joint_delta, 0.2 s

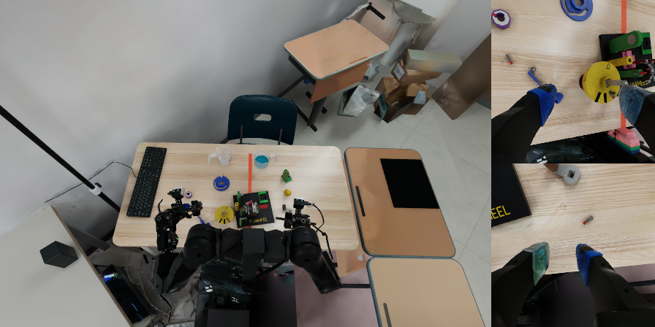R joints -24 31 -5 127 23 -29 -75, 189 -193 147, 35 -3 -93, -12 -99 -1, 23. L joints 32 -34 -35 118 -70 -6 68, 221 242 211, 57 -34 -75, -1 -91 41, 55. Camera -172 31 1268, 50 0 -87, 3 -100 2

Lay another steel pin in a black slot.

R486493549450527503525501 L500500500500500500500501
